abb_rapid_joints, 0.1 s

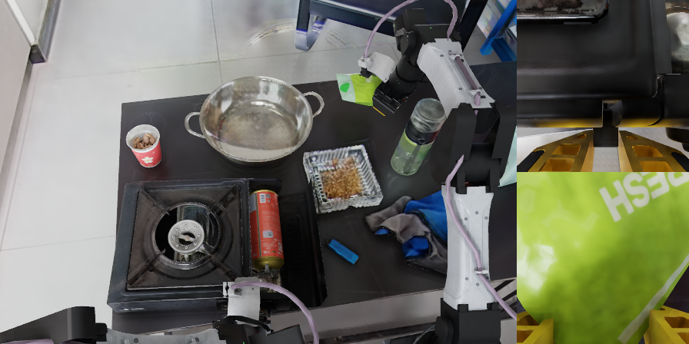R joints -7 143 138 -68 1 -46, 547 -371 90, 29 -4 -95, 59 -78 22, 46. L joints -85 89 39 -30 -35 -74, 118 55 27, 58 -9 -81, -14 -99 0, 14. Camera -88 66 826, 55 -10 -83, -18 -98 0
T_ROB_R: MoveAbsJ [-7.2,142.8,137.7,-67.7,0.8,-45.6], vmax, fine, tool0;
T_ROB_R: g_MoveTo 45.6;
T_ROB_L: MoveAbsJ [-84.9,88.8,38.6,-29.9,-34.6,-73.5], vmax, fine, tool0;
T_ROB_L: g_MoveTo 14.3;

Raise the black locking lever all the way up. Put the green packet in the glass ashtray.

T_ROB_R: MoveAbsJ [-6.3,139.3,132.9,-64.5,0.9,-44.1], vmax, fine, tool0;
T_ROB_R: g_MoveTo 42.5;
T_ROB_L: MoveAbsJ [-84.8,88.8,39.2,-30.2,-34.7,-73.3], vmax, fine, tool0;
T_ROB_L: g_MoveTo 11.0;
